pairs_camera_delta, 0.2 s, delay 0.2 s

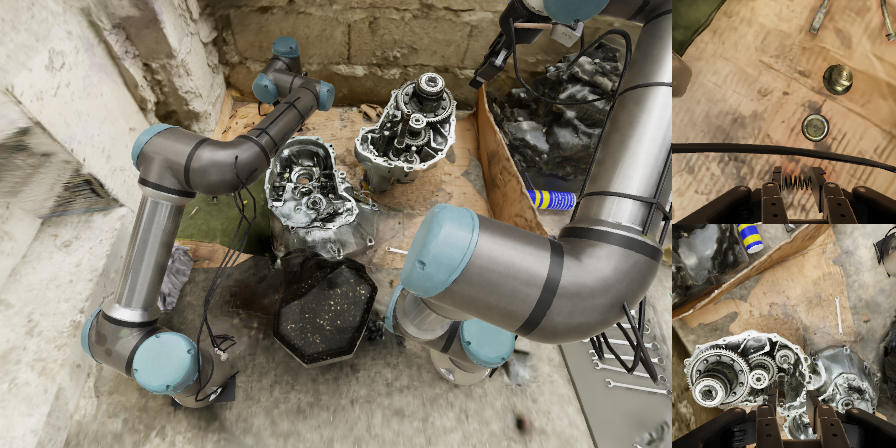R 292 -300 744, -22 36 91, -44 79 -42, 31. L -138 -351 1300, 2 48 88, -41 -80 44, 31. Camera 986, -2 -48 -88

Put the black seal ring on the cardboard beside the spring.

R: position x=+0 y=+0 z=+0 rotation rx=+0.1 ry=+0.0 rz=+0.0 grip=-1 | L: position x=-1 y=-4 z=-8 grip=+16
